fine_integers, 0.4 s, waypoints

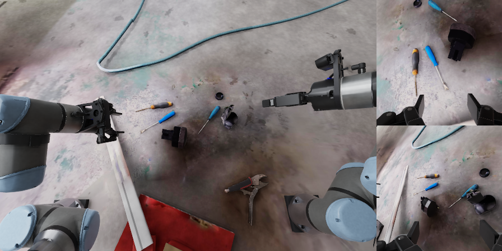R 339 -263 347, 29 61 -73, 35 -78 -51, 88. L 327 245 234, 31 -36 -88, -95 -15 -28, 67. Camera 78 -1 785, 39 -1 -92, -2 -100 0
33920,-26268,34670,-24401,-3313,-5331,8760,32693,24480,23415,22131,-20165,7482,6650

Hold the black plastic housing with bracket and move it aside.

32551,-15217,30959,-21991,-4279,-4496,8760,32578,14905,13177,18546,-23495,6881,6660
